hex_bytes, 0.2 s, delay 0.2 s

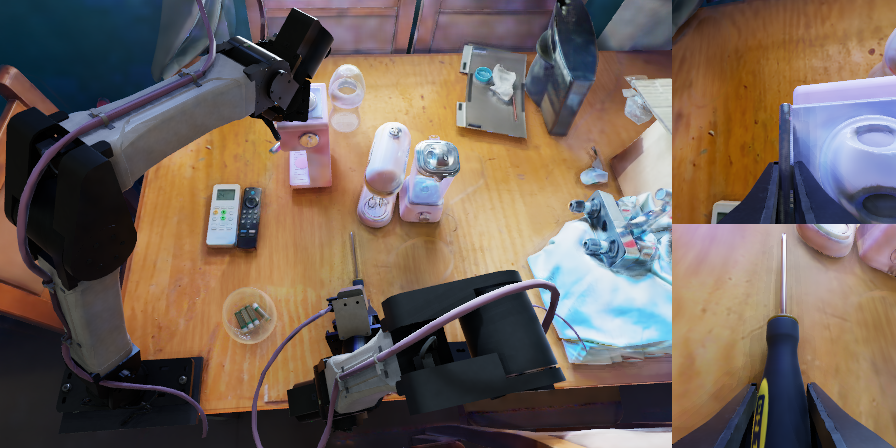R 70 698 192, 9 52 85, 94 -32 10, 27. L -90 512 513, -16 74 66, 98 17 5, 7. Camera 716, 3 89 46, 100 -4 0

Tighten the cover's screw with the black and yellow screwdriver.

800800800800800800FFF7EA82C7E081F83181BFFF
